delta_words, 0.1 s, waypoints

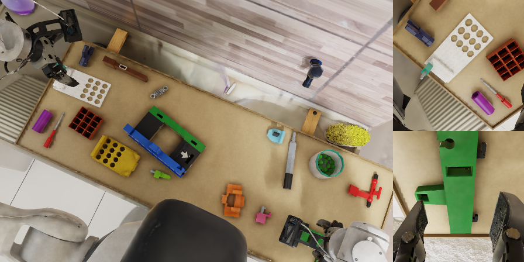R 323 964 -85, 0 100 0, 41 0 91, 68. L -323 851 361, 40 91 14, 36 -1 -93, 119. Camera 1060, 0 98 21, 100 0 0

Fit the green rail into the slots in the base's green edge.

R down 3 near 1 cw 1 tipleft 1 open 1 L right 0 tipaway 0 open 1
